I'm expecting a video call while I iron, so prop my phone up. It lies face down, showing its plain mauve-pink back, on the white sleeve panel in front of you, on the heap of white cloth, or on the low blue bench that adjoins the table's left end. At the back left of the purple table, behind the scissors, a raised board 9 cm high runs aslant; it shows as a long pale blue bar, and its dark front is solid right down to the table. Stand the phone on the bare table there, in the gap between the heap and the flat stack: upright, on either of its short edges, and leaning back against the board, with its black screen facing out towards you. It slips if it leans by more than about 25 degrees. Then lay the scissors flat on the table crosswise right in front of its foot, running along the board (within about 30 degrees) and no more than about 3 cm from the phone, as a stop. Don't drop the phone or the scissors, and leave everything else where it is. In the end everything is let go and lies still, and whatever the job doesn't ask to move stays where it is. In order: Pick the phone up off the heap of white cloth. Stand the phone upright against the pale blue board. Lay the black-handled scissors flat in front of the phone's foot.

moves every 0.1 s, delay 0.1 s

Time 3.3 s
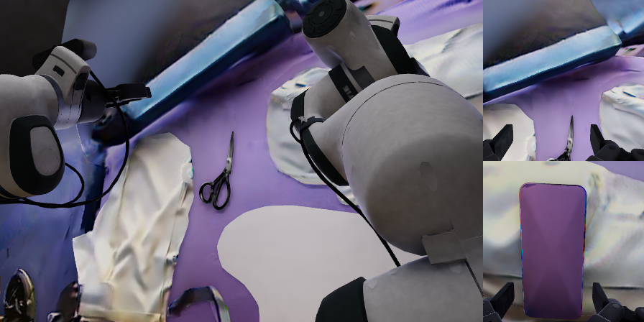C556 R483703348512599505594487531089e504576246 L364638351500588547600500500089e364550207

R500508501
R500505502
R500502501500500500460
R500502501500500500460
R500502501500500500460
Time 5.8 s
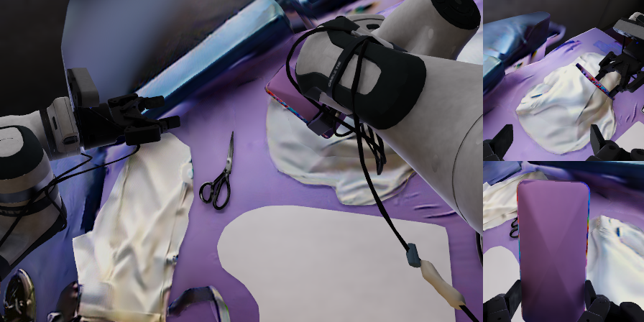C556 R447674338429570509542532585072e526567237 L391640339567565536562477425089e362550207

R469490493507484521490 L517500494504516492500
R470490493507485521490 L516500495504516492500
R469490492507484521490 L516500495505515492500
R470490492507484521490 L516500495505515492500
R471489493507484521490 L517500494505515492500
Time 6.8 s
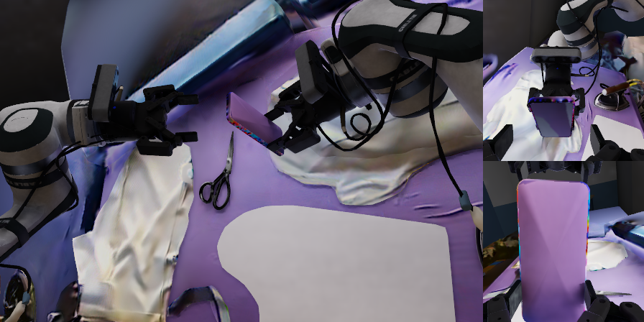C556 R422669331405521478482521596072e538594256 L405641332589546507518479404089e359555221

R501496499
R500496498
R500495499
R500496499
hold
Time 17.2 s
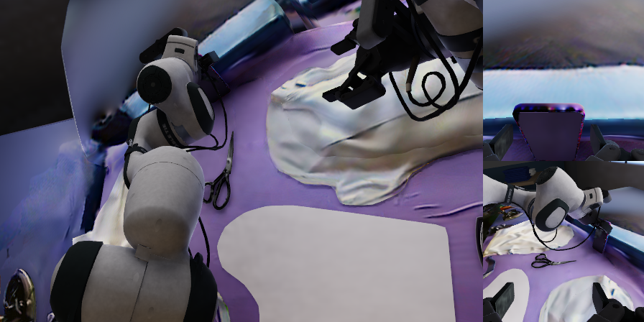C556 R461645341410543510517514598089e540563228 L363693398473576559592502539089e402607253

L509480448490508500500
L504495440484513499500
L502505440482516498500
L500512441481516498500
L500511442481516498500
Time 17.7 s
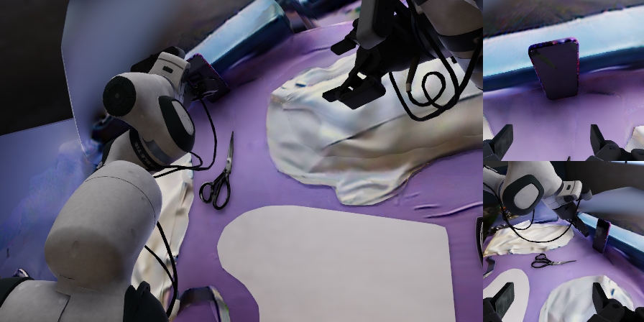C556 R461645341410543510517514598089e540563228 L368689372485589544598507518089e400583241

L503510441481516498500
L503510442481517498500
L501510441481517498500
L501510442481516498500
L501507455485513499500
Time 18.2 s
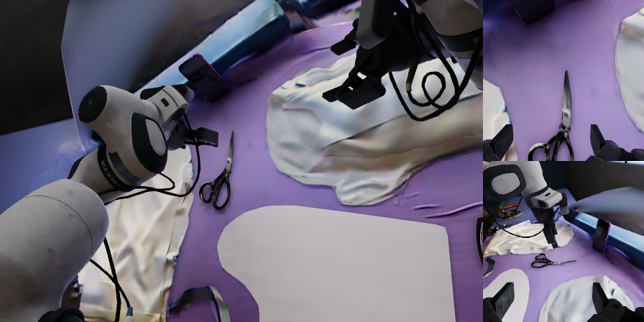C556 R461645341410543510517514598089e540563228 L369694341498599512599504486089e392569233

L500505467489509499500
L501503485495504500500
L499501495
hold
hold
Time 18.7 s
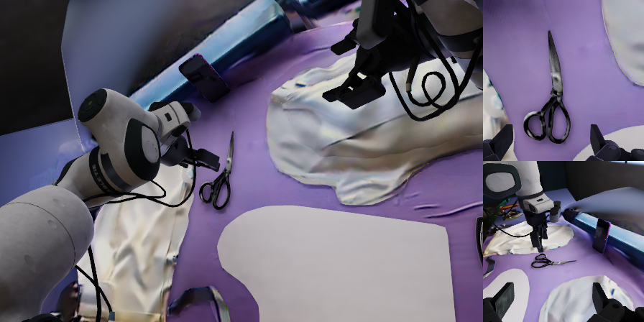C556 R461645341410543510517514598089e540563228 L370696329500600499597500475089e389566232

hold
L501513503500501500460
L502527507500501500460
L503546513501500500460
L503553517501500499471
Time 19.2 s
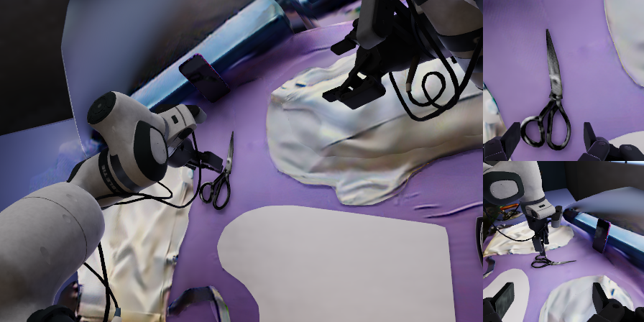C556 R461645341410543510517514598089e540563228 L370703330499600499597501474071e390570235

L503540512500500499480
L501524507500500499490
L502510503
L501510501
L499509501
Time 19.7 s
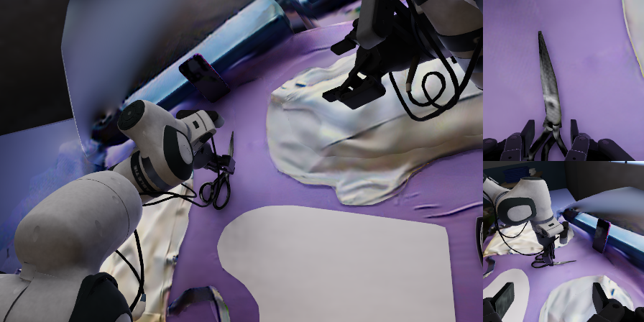C556 R461645341410543510517514598089e540563228 L371719334500600499597500474046e392580244

L500505502
L501502501500500500460
L500502500500500500460
L500502501500500500460
L500500501500500500467
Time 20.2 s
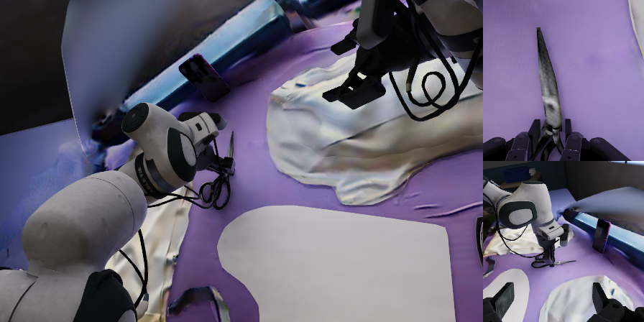C556 R461645341410543510517514598089e540563228 L371721334499600499597500474029e392581245

L500500501500500499474
L500500501500500499475
L500486502501498499475
L500471502501496500490
L500473506502480498490
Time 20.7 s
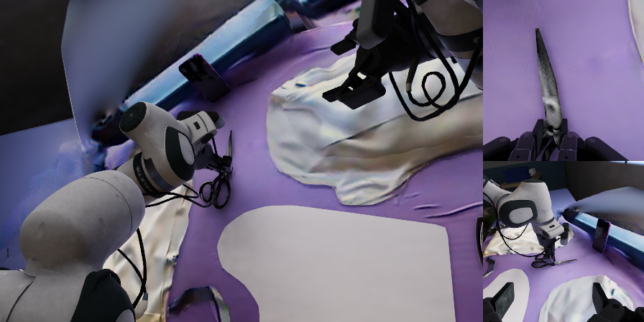C556 R461645341410543510517514598089e540563228 L371718335500600500597500476025e391581245

L499487509502466497490
L497502515504462497490
L499501517504462497490
L500495516504462497490
L499495515504462497490
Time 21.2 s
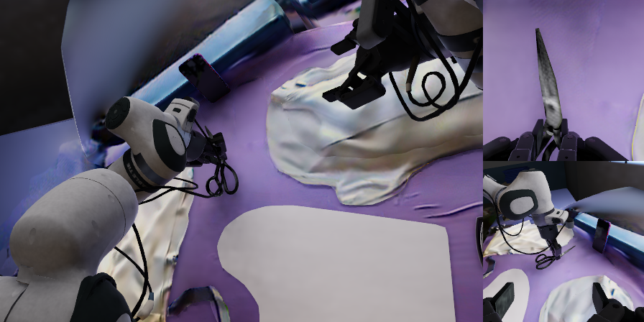C556 R461645341410543510517514598089e540563228 L371713342504600507592494538025e392579243

L499497516504461497490
L499498515504461497490
L498498519504462497490
L498498523504462497490
L497501536504462497490
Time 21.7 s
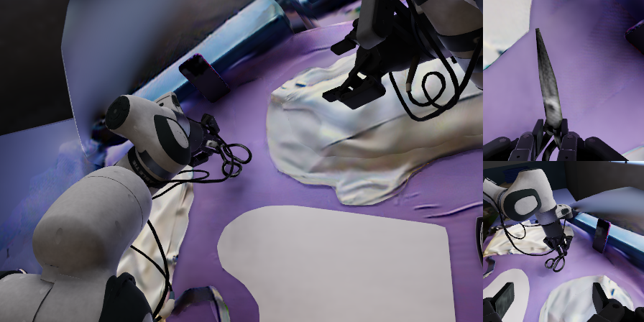C556 R461645341410543510517514598089e540563228 L370712351501599517543484589025e397584245

L496503546504462497490
L496504553504461497490
L495505554503461497490
L496502543502470498490
L497501532502479498490
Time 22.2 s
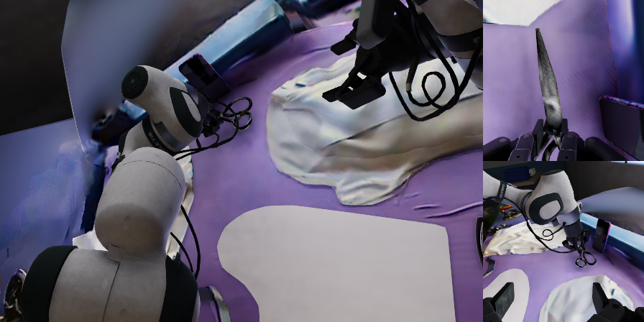C556 R461645341410543510517514598089e540563228 L368714375493597522474477594025e399602253

L497498515501489499490
L499498505
hold
L499498500
L499498500
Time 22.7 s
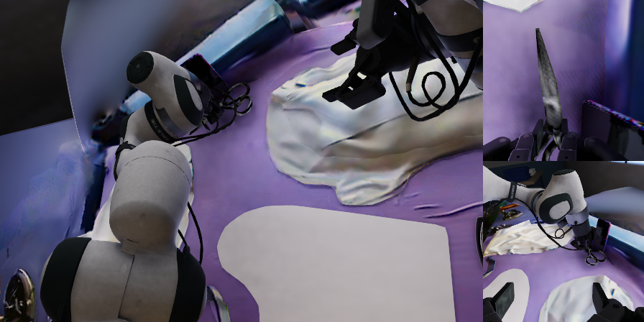C556 R461645341410543510517514598089e540563228 L367714381491597522461476589025e397609256

L499498500
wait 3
L498503503
L497506506
L497511508
L498514508
L499511505
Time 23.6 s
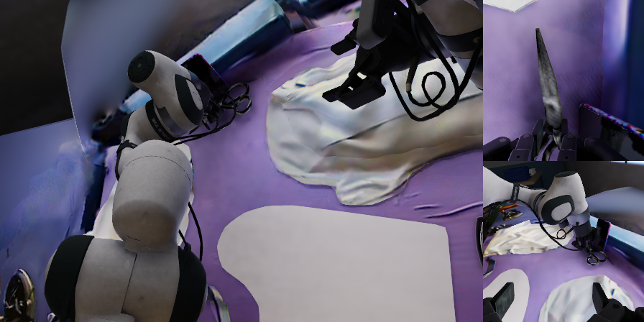C556 R461645341410543510517514598089e540563228 L365717382490597521461476589025e396611258

L500507504
L500503502
L501502502
hold
hold
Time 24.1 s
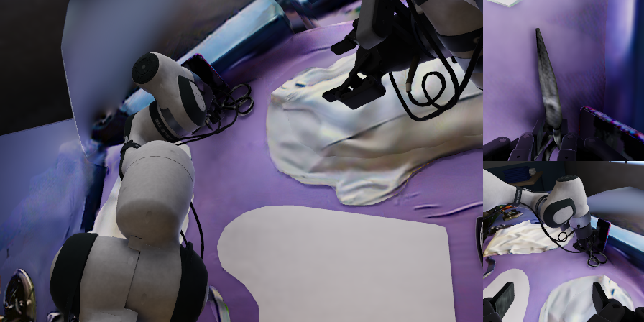C556 R461645341410543510517514598089e540563228 L365719383490597521461477589025e395614259

hold
hold
hold
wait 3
L500500500500500500514
L500500500500500500512
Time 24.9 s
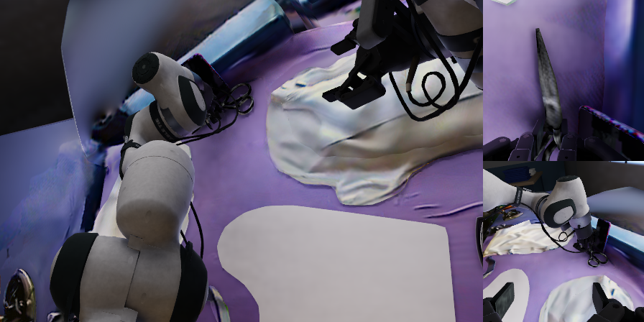C556 R461645341410543510517514598089e540563228 L365719383491597522461476589025e394614259

L500499499500500500512
L500499499500500500505
L502487494
L504474489
L511458479500500500540
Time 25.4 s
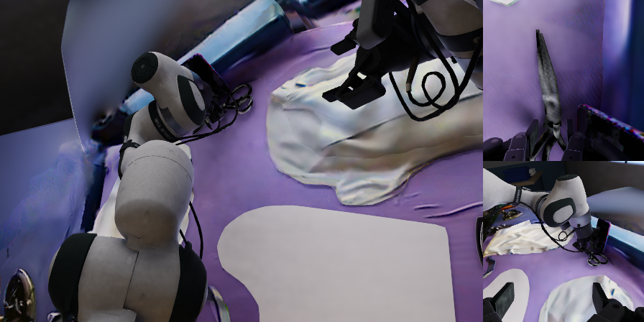C556 R461645341410543510517514598089e540563228 L366716383491597522461476589037e395611257

L516452473499500500540
L525455468499500500540
L529459467499500500539
L524470472500500501530
L517478478500500501521
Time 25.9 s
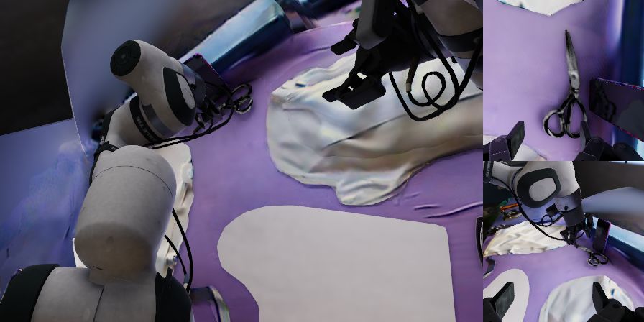C556 R461645341410543510517514598089e540563228 L378694371491597522462476589073e404592246

L505491489500500500512
L500498495
L497501499
hold
hold
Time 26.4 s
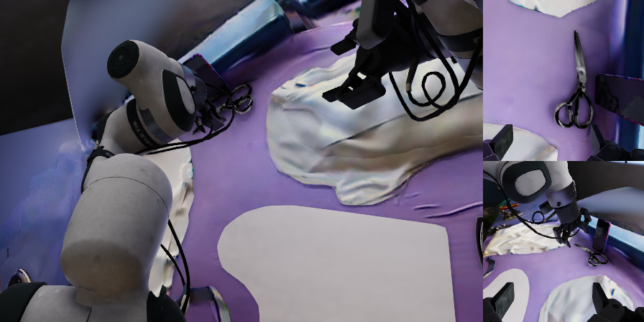C556 R461645341410543510517514598089e540563228 L381690367491597522462476589089e406587241

hold
hold
hold
hold
hold
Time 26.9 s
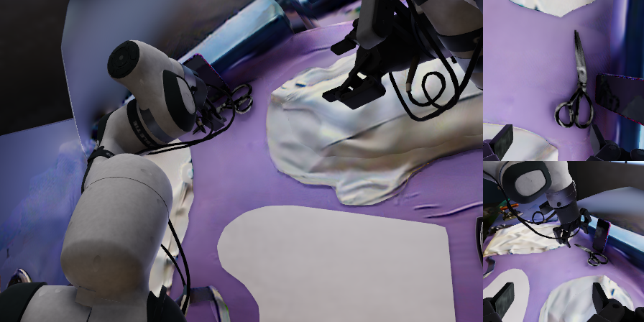C556 R461645341410543510517514598089e540563228 L381690367491597522462476589089e406587241

hold
hold
hold
hold
hold
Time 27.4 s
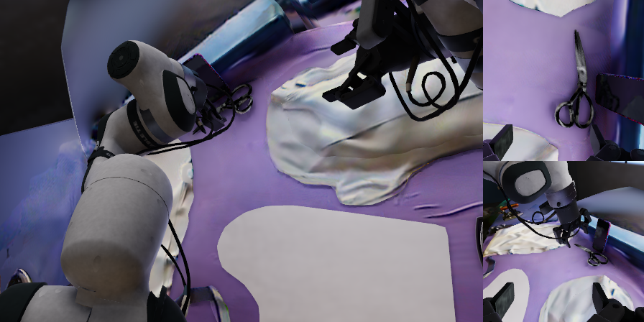C556 R461645341410543510517514598089e540563228 L381690367491597522462476589089e406587241

hold
hold
hold
hold
hold
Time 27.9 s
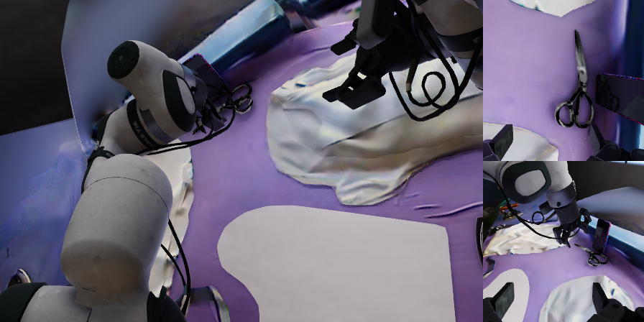C556 R461645341410543510517514598089e540563228 L381690367491597522462476589089e406587241

done
